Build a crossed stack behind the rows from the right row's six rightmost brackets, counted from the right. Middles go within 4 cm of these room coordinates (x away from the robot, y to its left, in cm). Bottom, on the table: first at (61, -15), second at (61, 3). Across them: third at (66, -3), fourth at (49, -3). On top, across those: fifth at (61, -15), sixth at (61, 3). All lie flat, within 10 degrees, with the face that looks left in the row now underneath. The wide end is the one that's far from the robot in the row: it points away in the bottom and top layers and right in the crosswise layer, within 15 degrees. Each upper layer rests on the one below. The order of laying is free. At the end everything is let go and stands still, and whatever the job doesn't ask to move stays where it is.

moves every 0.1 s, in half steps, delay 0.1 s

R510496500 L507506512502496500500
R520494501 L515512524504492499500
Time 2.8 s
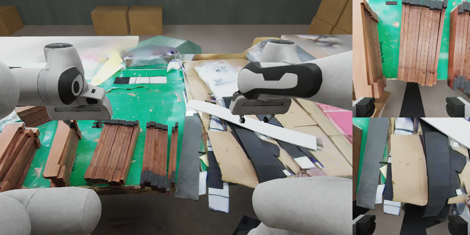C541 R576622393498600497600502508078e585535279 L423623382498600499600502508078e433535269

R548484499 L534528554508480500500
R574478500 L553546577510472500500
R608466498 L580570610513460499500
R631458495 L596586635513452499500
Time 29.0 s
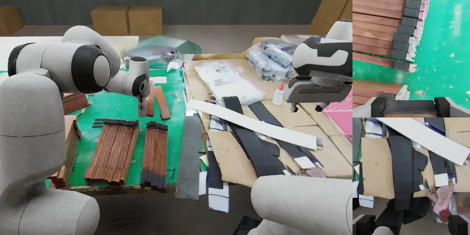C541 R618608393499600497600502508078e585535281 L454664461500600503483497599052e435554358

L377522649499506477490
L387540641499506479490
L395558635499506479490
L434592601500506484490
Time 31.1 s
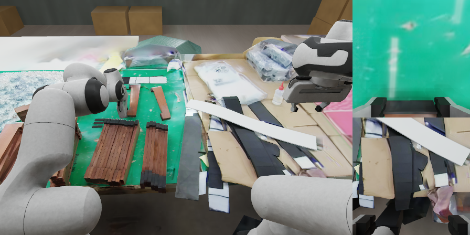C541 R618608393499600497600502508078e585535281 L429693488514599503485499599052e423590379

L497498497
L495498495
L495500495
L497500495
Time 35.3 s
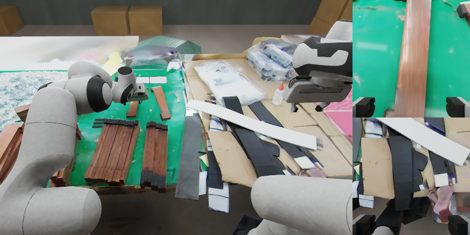C541 R618608393499600497600502508078e585535281 L436686500496594535599499516078e426588378

L499558514505512503500
L500542516505508505500
L497530522505506505500
L496520524505506505500
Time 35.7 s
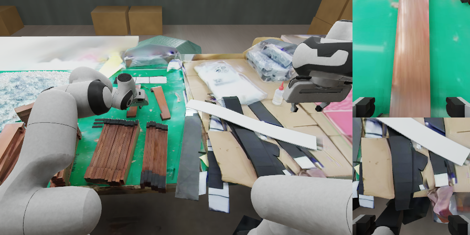C541 R618608393499600497600502508078e585535281 L436692499497594535599498513078e425592379

L496514524505506505500
L497514522505506505500
L497512520505506505500
L497512520505506505500
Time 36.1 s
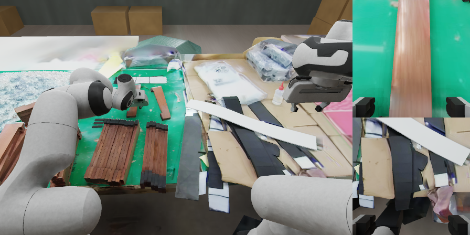C541 R618608393499600497600502508078e585535281 L436693499497594535599498513078e425593380

L497512520505506505500
L497510520503504503500
L498506518
L499498514
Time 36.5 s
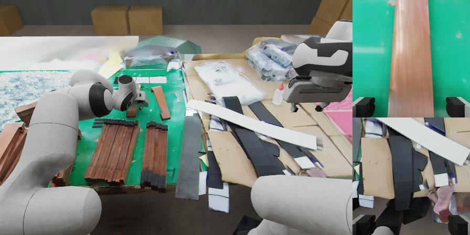C541 R618608393499600497600502508078e585534281 L436695501496593536599500511078e425595380

L498494510
L497492503
L499494498
L499498494
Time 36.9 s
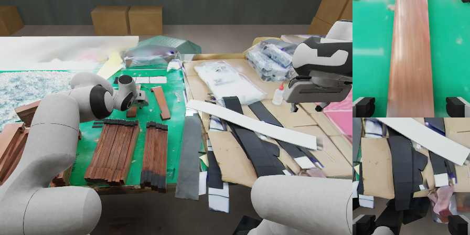C541 R618608393499600497600502508078e585534281 L436694503496592538599500511078e425597380

L500500492
L501500494
L501498494
L501498494
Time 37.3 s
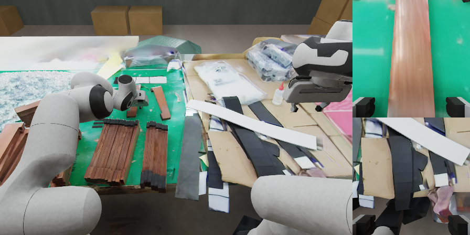C541 R618608393499600497600502508078e585534281 L436695502496593537599500511078e425597380

L501498496
L499498496
L499498496
L499498496
L499496496
L499496496
L499496496
hold
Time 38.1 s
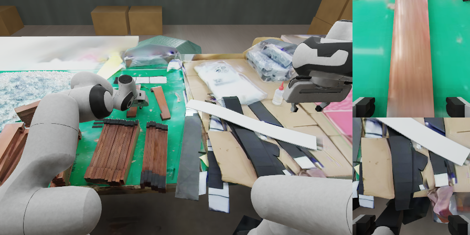C541 R618608393499600497600502508078e585534281 L436694502496593537599500510078e425597380

hold
hold
hold
hold
